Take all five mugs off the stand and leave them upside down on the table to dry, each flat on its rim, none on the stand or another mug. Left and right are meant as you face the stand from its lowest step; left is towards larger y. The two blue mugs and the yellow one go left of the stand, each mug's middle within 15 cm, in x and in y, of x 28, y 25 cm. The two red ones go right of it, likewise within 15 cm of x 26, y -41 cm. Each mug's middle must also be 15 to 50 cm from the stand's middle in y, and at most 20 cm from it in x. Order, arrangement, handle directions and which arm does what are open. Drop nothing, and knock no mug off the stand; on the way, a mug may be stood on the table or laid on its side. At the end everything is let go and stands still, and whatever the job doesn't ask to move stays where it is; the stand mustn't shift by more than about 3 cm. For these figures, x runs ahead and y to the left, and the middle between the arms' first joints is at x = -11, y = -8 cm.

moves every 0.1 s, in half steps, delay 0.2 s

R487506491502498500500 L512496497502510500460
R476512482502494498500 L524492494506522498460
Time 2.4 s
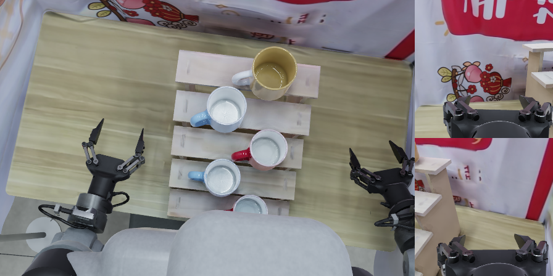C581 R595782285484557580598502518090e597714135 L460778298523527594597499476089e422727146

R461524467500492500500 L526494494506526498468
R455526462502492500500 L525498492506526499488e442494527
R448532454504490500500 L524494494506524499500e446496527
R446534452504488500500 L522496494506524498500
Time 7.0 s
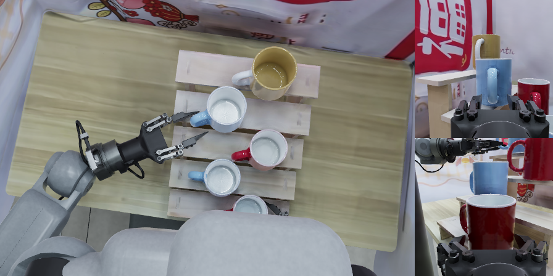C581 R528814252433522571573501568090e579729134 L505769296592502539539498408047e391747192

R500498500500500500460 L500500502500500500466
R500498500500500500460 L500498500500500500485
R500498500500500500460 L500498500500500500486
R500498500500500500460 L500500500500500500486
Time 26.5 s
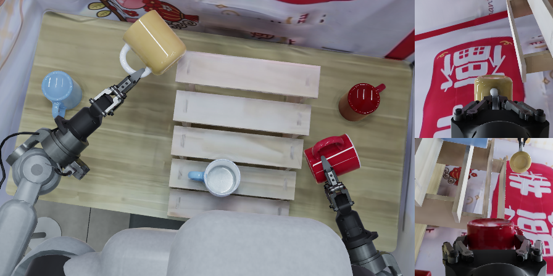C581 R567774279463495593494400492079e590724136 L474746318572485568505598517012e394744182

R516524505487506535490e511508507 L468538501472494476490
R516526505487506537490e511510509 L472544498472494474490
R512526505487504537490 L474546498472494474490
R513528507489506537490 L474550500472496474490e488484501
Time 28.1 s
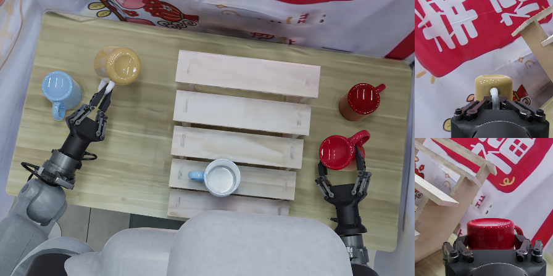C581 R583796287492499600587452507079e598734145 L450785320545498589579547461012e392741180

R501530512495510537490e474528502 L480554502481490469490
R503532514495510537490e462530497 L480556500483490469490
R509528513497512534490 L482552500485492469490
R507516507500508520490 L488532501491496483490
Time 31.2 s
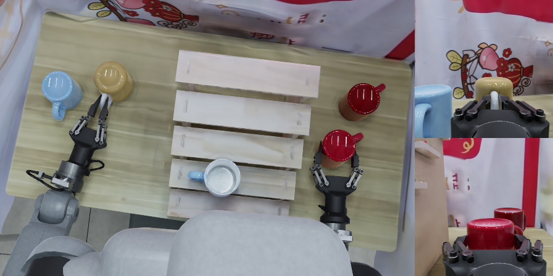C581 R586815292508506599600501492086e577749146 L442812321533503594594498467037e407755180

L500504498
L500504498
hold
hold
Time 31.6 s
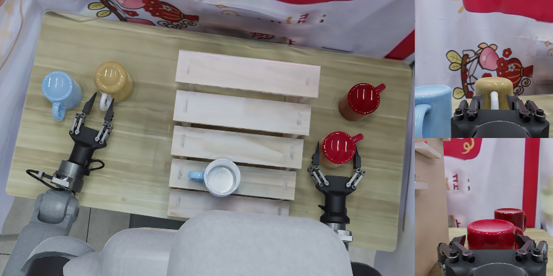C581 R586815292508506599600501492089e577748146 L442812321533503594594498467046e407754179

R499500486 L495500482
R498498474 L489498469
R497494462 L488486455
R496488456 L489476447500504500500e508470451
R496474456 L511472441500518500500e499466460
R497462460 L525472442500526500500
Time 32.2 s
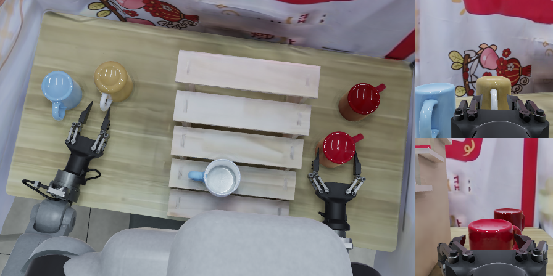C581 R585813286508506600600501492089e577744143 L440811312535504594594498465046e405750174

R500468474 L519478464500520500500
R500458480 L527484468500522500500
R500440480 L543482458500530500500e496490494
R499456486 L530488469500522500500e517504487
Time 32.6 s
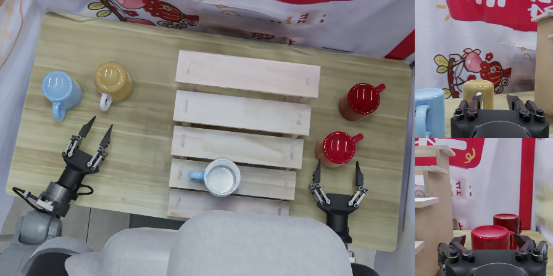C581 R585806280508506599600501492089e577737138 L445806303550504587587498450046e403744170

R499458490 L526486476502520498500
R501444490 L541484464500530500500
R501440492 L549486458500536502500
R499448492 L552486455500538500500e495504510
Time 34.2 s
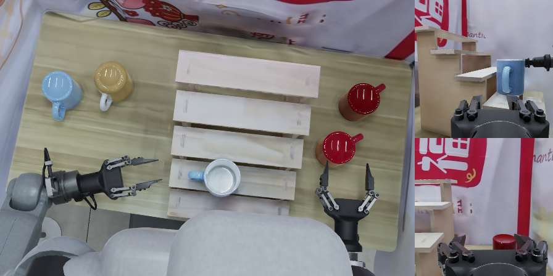C581 R585789277508506599600501492089e580723132 L480797272599502516516497401046e395748184

L515502487502512500500
L515502487502512500500
L511502491500508500500
L509502491500506500500e485496517
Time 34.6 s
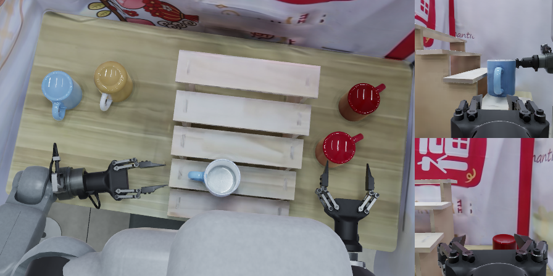C581 R585789277508506599600501492089e580723132 L483797270600502509509498400046e394749188

L509502491500508500500e484494521
L509500493500508500500
L509500493500508500500
L506502496
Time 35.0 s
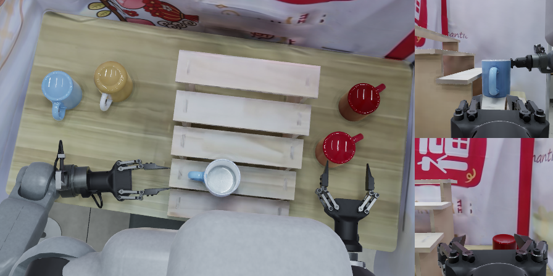C581 R585789277508506599600501492089e580723132 L485797268600502504504498400046e393749191

hold
Le492494505
Le492494505
hold
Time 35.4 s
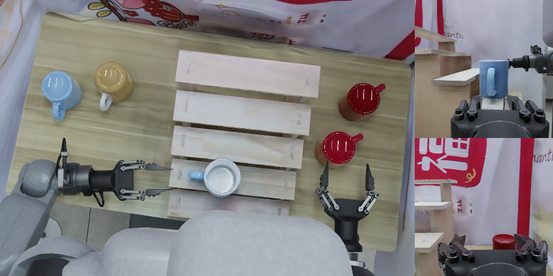C581 R585789277508506599600501492089e580723132 L486798267600502502502497400046e392749192

hold
hold
L520502498
L540504499
L556498499
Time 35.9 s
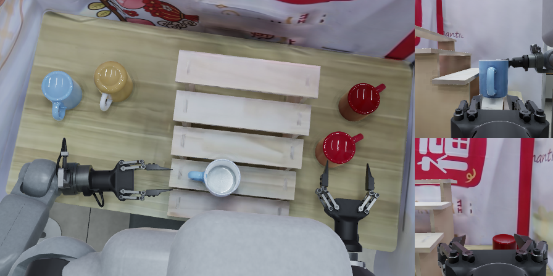C581 R585789277508506599600501492089e580723132 L487798267600502502502498400046e393750192

L556494501
L536494501
L530496499
L532498501
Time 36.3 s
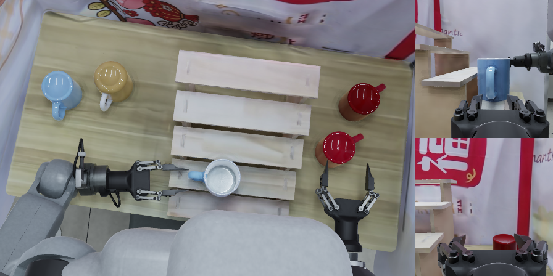C581 R585789277508506599600501492089e580723132 L497798267600502501501498400046e396753192

L528494500
L520496500
L518498500
L512498501500500500460
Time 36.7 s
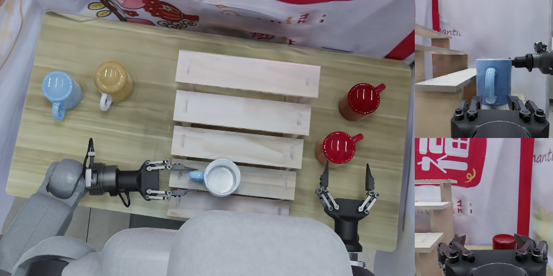C581 R585789277508506599600501492089e580723132 L502799267600502501501498400046e398755192

L506496501502500500460
L502498500502500500466
L502498500500500500486
L502498500500500500486
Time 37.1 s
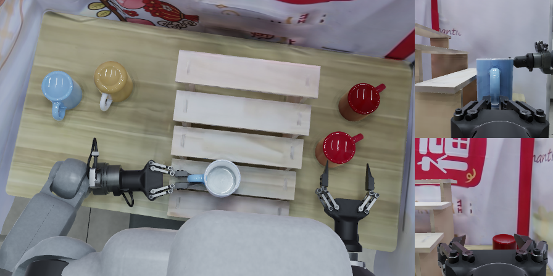C581 R585789277508506599600501492089e580723132 L503799268600502501501498400015e399755192

L502498500500500498486
L497484492
L491472487
L493478491
L498488498
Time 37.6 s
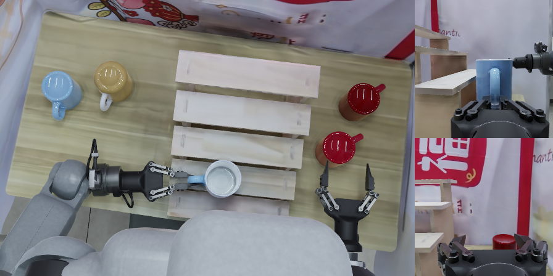C581 R585789277508506599600501492089e580723132 L502796266600502501501498400015e398754191

L500494500
L500496502
L500496502
L500496502
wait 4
L485490493508496505490
L469480485517494511490
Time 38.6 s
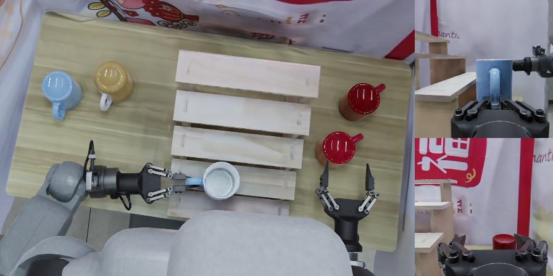C581 R585789277508506599600501492089e580723132 L502795266600501501501498400015e396751189

L454472476523492516490
L448468476528490520490
L446470478528490524490e499432422
L445472485528490524490e515440418
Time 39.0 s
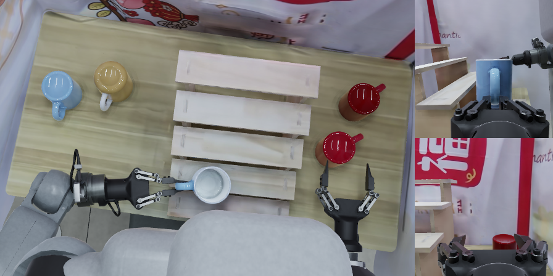C581 R585789277508506599600501492089e580723132 L493791263599512509507515401015e393742180

L445474493528490524490
L446480497528492526490
L448482500528494528490
L448486502528496528490
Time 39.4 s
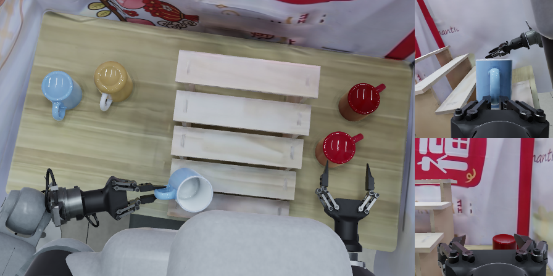C581 R585789277508506599600501492089e580723132 L481786261594527519508536407015e396730166

L453488508528498526490
L455494514526498526490
L459498519528498528490
L462500523528500528490
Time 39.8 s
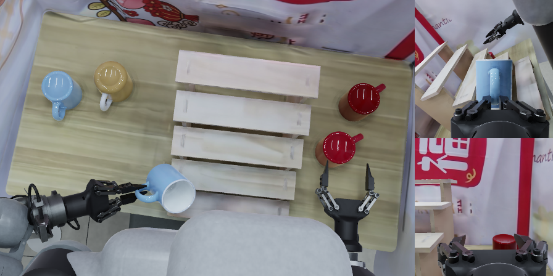C581 R585789277508506599600501492089e580723132 L471785262587541528500555417015e402725157

L468500531528504526490e480474502
L471502537528504526490e451454514
L476508526526508526490
L478508528528510524490
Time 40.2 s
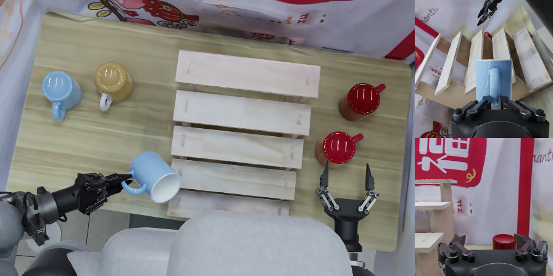C581 R585789277508506599600501492089e580723132 L463786269578551537486571431015e403722155

L482506530530512520490e458470524
L484510525530514518490e460472523
L486516519529514516490
L486516519529514514490
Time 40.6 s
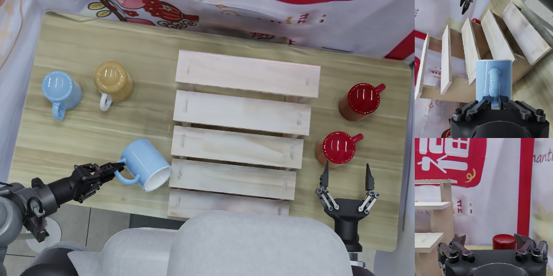C581 R585789277508506599600501492089e580723132 L460787276572555542468581451015e397718158

L488514521531512511490e489502511
L488516519533514511490e483496513
L489518515531514511490
L487520517531510511490
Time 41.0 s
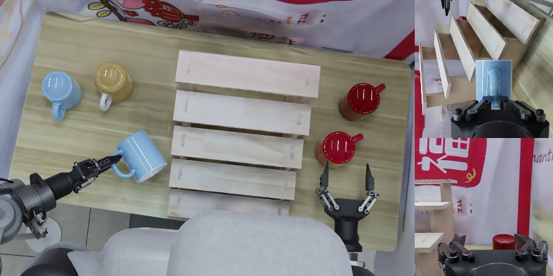C581 R585789277508506599600501492089e580723132 L458789280572550548455586476015e394718161

L490516519533510511490e468482527
L489518515533510511490e459474534
L493524507531512513490
L491524509531508513490
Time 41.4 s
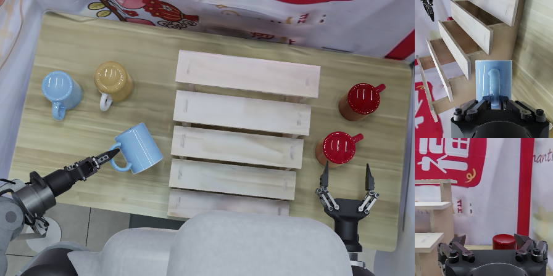C581 R585789277508506599600501492089e580723132 L456792284572544554446584503015e391718164

L491518515533506513490
L493518515533506515490
L493520513533506515490
L493520513535506515490
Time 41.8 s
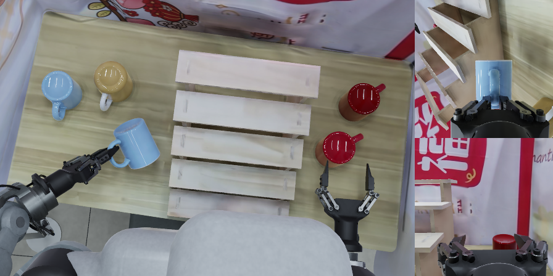C581 R585789277508506599600501492089e580723132 L455795287571538559438574527015e390720167

L491522513533504515490
L493520513533504515490
L493520513534502517490
L491522513534502517490
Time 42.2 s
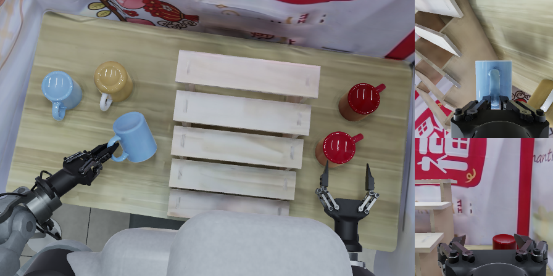C581 R585789277508506599600501492089e580723132 L454799290570529565432556547015e392726167

L493522513534500517490e515532507
L493524513534500517490e517532507
L493526509532500519490
L491526511532498519490
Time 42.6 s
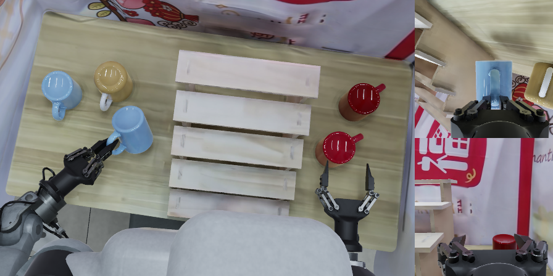C581 R585789277508506599600501492089e580723132 L453802292568521571427533560015e396733168

L491528513530496520490
L493530511525496516490e552552496
L495524506519498510490e550546496
L493520507510498505490
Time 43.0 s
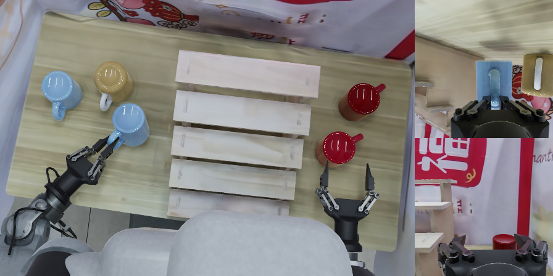C581 R585789277508506599600501492089e580723132 L452807294565514575424509564015e402741169

L492516505504498504490
L498518500
L500516498502500502490e524520498
L498516500e530522497
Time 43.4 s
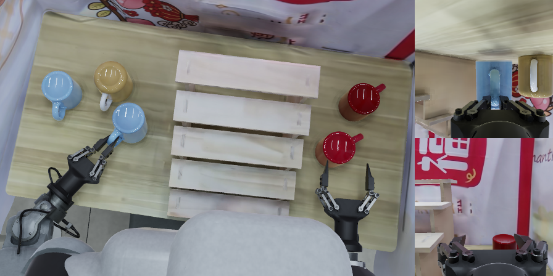C581 R585789277508506599600501492089e580723132 L452811295564512576423504564015e408747169

L496514502504498502490
L496508502
L498506498
hold
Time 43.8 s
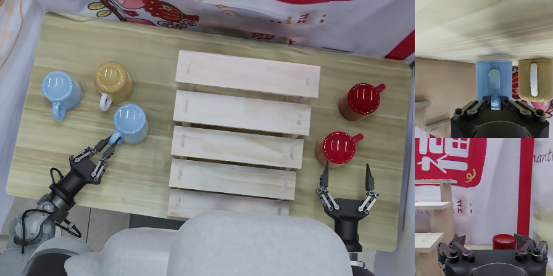C581 R585789277508506599600501492089e580723132 L452813295564511576423502564015e411749169

hold
hold
hold
hold
hold
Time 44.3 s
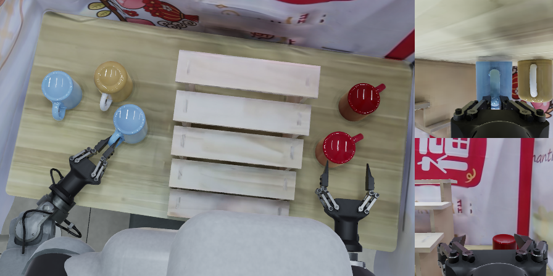C581 R585789277508506599600501492089e580723132 L451813295564511576423502564015e411749169

hold
L500500500500500500532
L500500500500500500532
L500502500498500500526
L500502500498500500508
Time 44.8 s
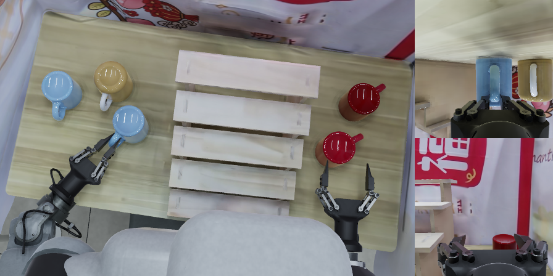C581 R585789277508506599600501492089e580723132 L451813295564511576423501564038e411750169

hold
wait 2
L489500487
L480496476
L471486464
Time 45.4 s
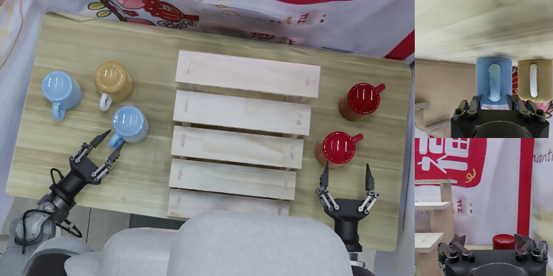C581 R585789277508506599600501492089e580723132 L451813295563511576423502564046e411748168

L467476461e509474467
L471450464e515468459
L476430474
L485416483
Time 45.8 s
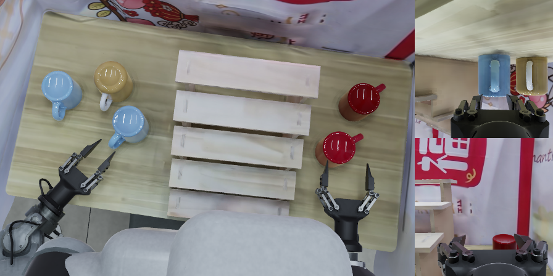C581 R585789277508506599600501492089e580723132 L445808287564512576423502564046e410742162

L493416487
L497424492e523472466
L499434494e534486471
L498460500
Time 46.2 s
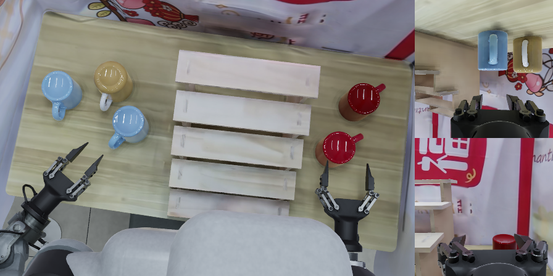C581 R585789277508506599600501492089e580723132 L442792284564512576423502564046e411734156

L500486500
hold
hold
hold
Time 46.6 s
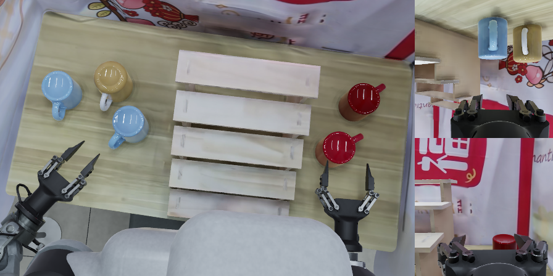C581 R585789277508506599600501492089e580723132 L442787284564511576423502564046e414732153

hold
hold
hold
hold
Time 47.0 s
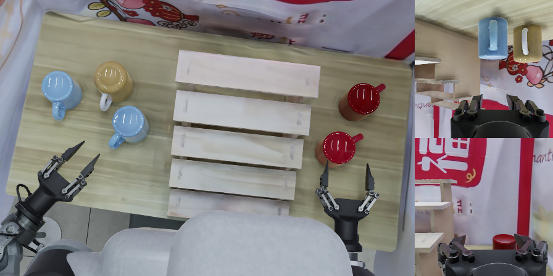C581 R585789277508506599600501492089e580723132 L442787284564511576423502564046e414732153

hold
hold
hold
hold
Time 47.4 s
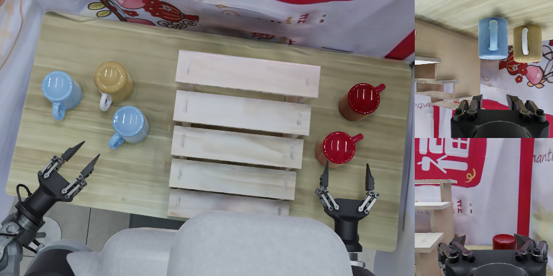C581 R585789277508506599600501492089e580723132 L442787284564511576423502564046e414732153

hold
hold
hold
hold
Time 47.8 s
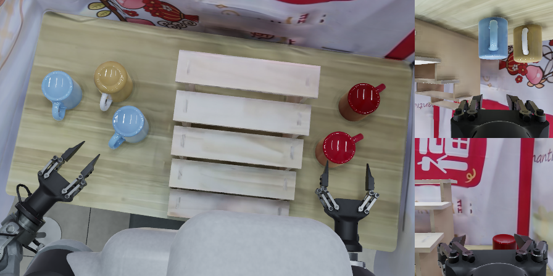C581 R585789277508506599600501492089e580723132 L442787284564511576423502564046e414732153

done
